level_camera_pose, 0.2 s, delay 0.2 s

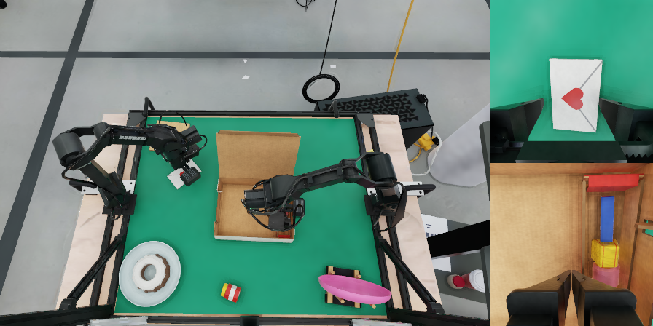R 94 985 250, -1 100 0, 100 1 -7, 0. L -235 994 400, 8 99 -10, -64 12 76, 77. Camera 1012, -1 91 40, 100 1 0
R523746313499600500600501493000 L441748350508599490436512576077

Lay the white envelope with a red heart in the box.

R524746313 L442750349499600500435500576076
